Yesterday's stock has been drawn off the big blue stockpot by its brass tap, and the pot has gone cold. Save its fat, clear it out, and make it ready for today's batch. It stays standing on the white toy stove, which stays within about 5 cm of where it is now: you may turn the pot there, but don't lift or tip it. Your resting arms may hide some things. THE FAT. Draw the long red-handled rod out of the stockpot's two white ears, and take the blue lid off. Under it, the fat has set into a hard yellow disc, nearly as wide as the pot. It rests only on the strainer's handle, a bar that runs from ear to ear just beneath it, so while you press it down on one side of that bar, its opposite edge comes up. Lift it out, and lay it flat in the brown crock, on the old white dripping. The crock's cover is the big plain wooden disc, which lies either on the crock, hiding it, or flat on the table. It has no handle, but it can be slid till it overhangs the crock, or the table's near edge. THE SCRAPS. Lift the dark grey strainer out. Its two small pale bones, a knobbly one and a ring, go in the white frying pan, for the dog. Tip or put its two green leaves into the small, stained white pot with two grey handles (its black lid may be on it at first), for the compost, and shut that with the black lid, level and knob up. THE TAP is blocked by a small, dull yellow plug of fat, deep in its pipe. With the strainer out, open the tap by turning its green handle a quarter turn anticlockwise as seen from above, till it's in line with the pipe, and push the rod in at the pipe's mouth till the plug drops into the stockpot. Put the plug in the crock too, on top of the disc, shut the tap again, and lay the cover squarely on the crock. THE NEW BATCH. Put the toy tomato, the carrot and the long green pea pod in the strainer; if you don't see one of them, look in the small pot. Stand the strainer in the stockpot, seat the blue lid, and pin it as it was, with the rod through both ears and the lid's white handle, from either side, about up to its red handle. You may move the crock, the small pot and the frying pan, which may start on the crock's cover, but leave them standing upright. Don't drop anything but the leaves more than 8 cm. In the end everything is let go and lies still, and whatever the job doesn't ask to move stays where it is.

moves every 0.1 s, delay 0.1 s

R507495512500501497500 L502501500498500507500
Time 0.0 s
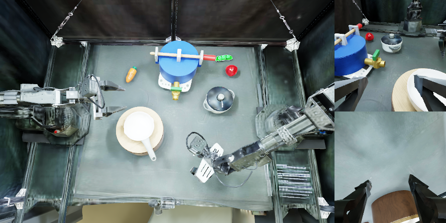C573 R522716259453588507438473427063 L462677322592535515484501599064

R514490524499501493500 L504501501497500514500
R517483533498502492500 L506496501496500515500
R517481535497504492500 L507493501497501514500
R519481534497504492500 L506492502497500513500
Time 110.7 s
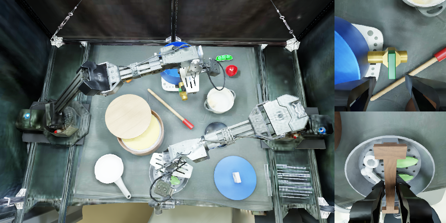C573 R502718254490597476592500460016 L516701342495600501483498599039

L504495500502499497500
L504493499501500497500
L504491499501500497500
L504491499501500497500
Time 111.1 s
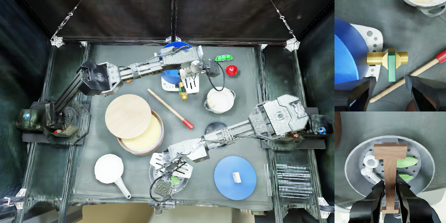C573 R502718254490597476592500460016 L516702342494600501483498599039

L504491499501500497500
L504491499502499497500
L504491499502499497500
L504491499501500497500
L504491500501500497500
L504491500501500497500
L504491500501499497500
L505491500502499497500
L505491500502500497500
L505491500501500496500
L506490500501500496500
L505491500501500496500
L504490500502499497500
L504491500502499497500
L504490501501500497500
L504490500501500496500
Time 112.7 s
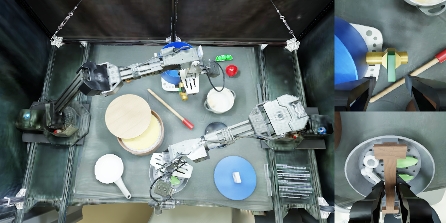C573 R502718254490597476592500460016 L516702342494600501483498599039

L505490500501500496500
L505490500501499496500
L504489500502499497500
L504489501502500497500
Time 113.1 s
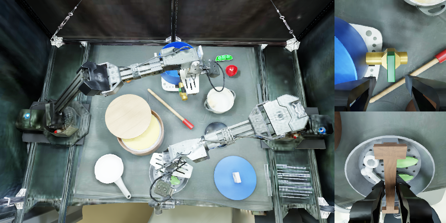C573 R502718254490597476592500460016 L516703342494600501483498599039

L504489500502500497500
L506489500501500496500
L506489500501500496500
L506489500502499496500
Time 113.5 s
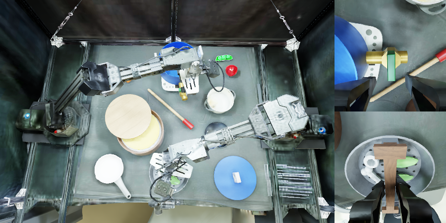C573 R502718254490597476592500460016 L516703342494600501483498599039

L505490501502499496500
L505490501502500496500
L505490501501500496500
L505490500501500496500
L504490500501499497500
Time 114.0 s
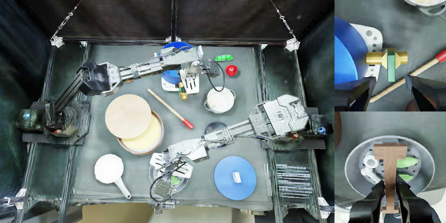C573 R502718254490597476592500460016 L516702342494600501483498599039

R499498501 L506499502502499497500
R499495500 L507509503502499497500
R500496500500500500521 L507514503501499497500
R499496500500500500521 L505515502501499497500
R498496499500500501516 L503510502501499497500
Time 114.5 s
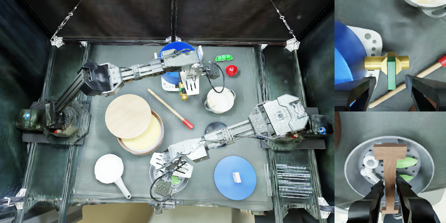C573 R503718255491597477592499461026 L517707342495600501483498599039

R497496498 L503506502501499497500
R497483496 L504499502501499497500
R497470496 L504494502502499497500
R501460497500496503511 L504492503501499497460
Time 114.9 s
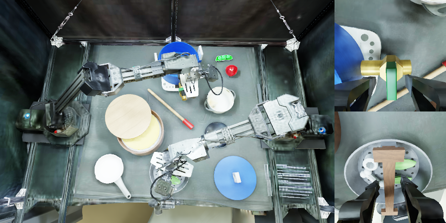C573 R503718256492597478592498460035 L517712342494600501483498599039

R506454497501492505511 L504492502501499497460
R515464498503485506506 L504492502501499497474
R523477499504481506500 L504492503502499497487
R529488499505478505500 L504492503502499497487
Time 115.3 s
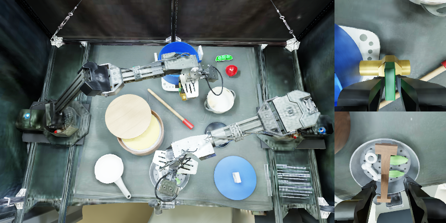C573 R507708258493598480595501470045 L517712341494600500483499599013

R530491499505477505500 L504491503502500497487
R528492504505477505500 L504492504502499497490
R527493507504478504500 L504492504502499497490
R526493510504478504500 L504492504502499497490
